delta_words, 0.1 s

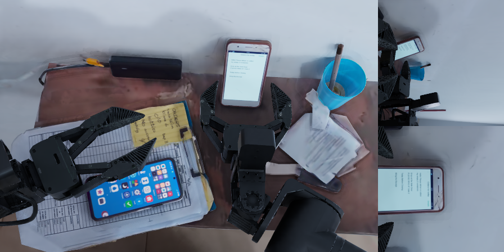R 100 711 334, 4 16 99, 100 2 -4, 95. L -64 617 200, 89 7 45, 45 0 -89, 40. Camera 775, 0 95 32, 100 0 0

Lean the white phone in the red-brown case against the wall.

R right 0 tipaway 0 L right 0 tipaway 0
